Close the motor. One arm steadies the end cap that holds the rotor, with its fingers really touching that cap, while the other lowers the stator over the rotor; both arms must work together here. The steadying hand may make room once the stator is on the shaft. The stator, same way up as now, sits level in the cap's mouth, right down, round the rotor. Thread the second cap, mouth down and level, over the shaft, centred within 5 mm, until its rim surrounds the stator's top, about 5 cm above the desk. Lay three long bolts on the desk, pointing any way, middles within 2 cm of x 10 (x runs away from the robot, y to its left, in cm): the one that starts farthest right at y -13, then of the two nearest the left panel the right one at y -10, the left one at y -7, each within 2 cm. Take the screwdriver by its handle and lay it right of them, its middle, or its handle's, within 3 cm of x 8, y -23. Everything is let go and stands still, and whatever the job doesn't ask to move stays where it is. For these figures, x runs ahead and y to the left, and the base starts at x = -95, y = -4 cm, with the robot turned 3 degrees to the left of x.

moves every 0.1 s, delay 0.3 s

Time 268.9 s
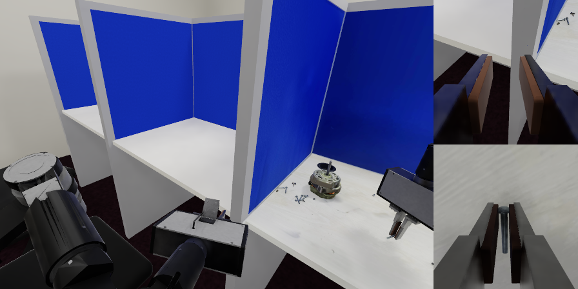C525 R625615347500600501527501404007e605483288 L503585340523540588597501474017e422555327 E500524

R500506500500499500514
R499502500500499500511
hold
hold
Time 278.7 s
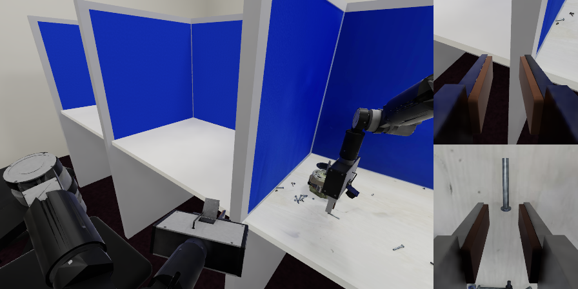C525 R593617376500600501428500431019e580499304 L503585340523540589597501475017e421555327 E500524

R500504500e510499503
hold
hold
hold
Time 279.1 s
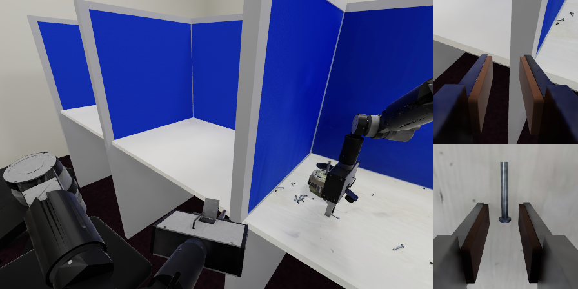C525 R593619376500600501428500430019e582499305 L503585340523540589597501475017e421555327 E500524

R500501500
R500502500
R500501500499500500480
R500501500499500500480
R500500500500500500494
R500500500500500500494
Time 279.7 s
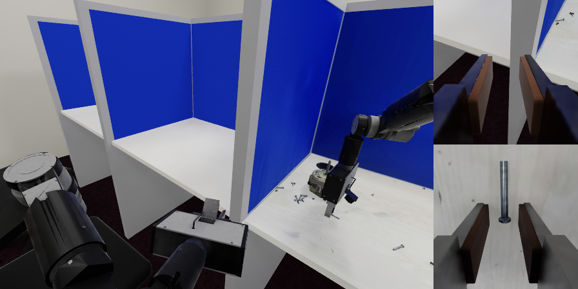C525 R593619376499600500428500430007e582499305 L503585340523540589597501475017e421555327 E500524

R500501500500500500494
hold
hold
hold
